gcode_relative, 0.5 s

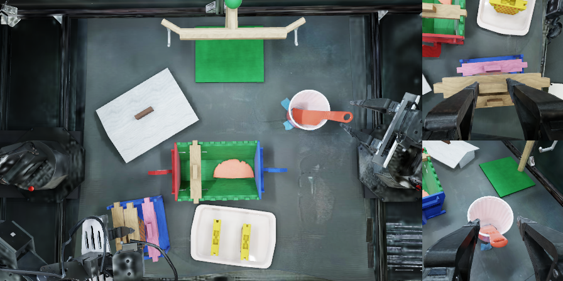R 104 -281 202, 42 79 -45, 90 -43 9, 44. L -160 185 210, 6 -41 -91, -99 -12 -1, 33. Camera 5 0 900, 7 2 -100, -1 -100 -2

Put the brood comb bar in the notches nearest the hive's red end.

T1 G91 G1 X-45.4 Y17.7 Z16.2 A14.3 B-4.7 C11.8 S44.4
T2 G91 G1 X28.2 Y-56.1 Z17.5 A0.0 B0.2 C-2.5 S0.0
